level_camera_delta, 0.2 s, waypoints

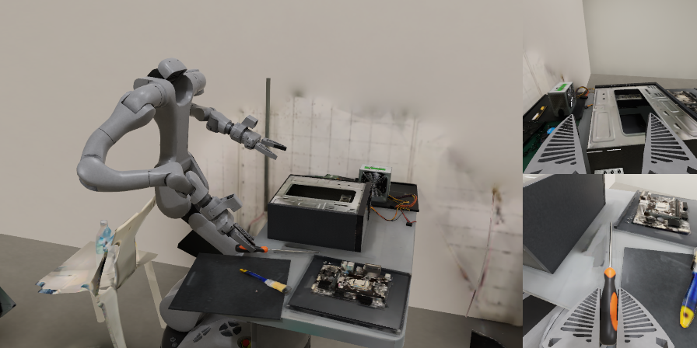R -38 845 1525, 66 75 0, -1 0 -100, 28. L 82 612 1951, 87 35 -34, -36 2 -93, 119. Camera 884, 0 34 94, 100 0 0

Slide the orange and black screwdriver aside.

R500499499500500500495
